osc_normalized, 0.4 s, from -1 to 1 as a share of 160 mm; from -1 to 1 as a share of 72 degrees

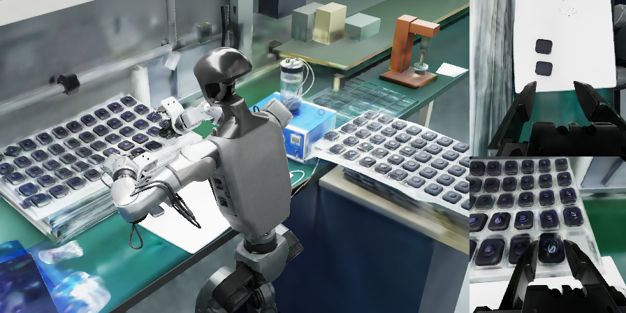R 387 -58 144, 79 -1 -61, -2 -100 0, 40. L 206 157 104, 3 -54 -84, -100 -7 1, 59. Camera -911 885 1084, 61 -58 -54, -69 -72 0

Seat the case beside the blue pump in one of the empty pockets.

[0.000, 0.001, -0.086, -0.004, 0.002, 0.021, 0.30, 0.000, 0.000, 0.000, 0.000, 0.000, 0.000, -0.46]
